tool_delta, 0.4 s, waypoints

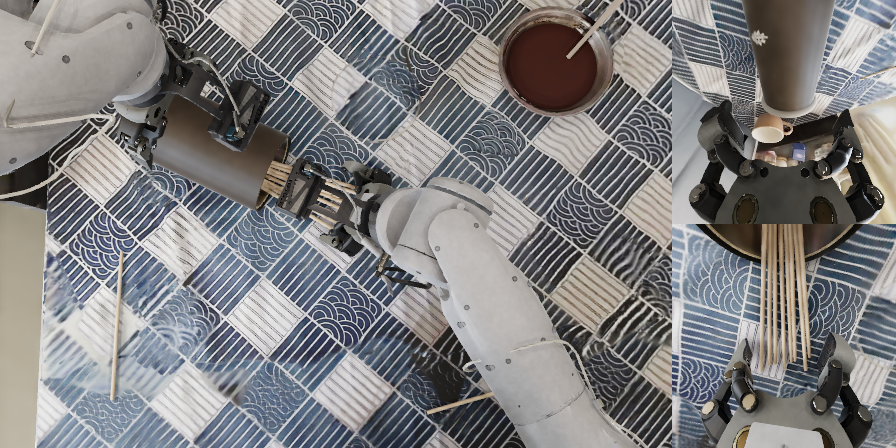R -15 857 121, -46 86 24, 42 -3 91, 96. L -209 721 211, -1 100 0, -42 -1 -91, 121. Camera 866, -2 99 11, 100 2 0

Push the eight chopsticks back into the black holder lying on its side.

R496499494500498500471 L500500500
